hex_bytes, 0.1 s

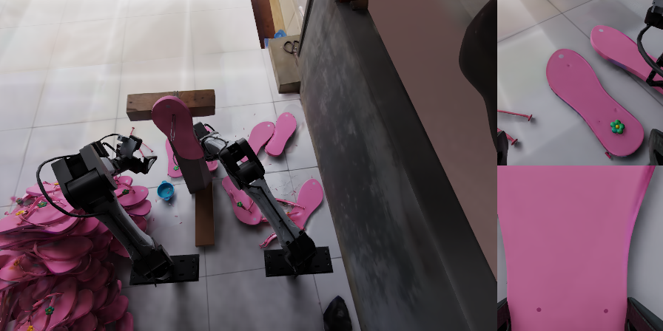R -186 1063 586, -19 95 25, 95 11 30, 70. L -409 914 524, 40 57 72, 88 -1 -48, 95. Camera 1089, 0 89 46, 100 0 0

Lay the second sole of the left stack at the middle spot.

800800800800800800028800800800800800800062
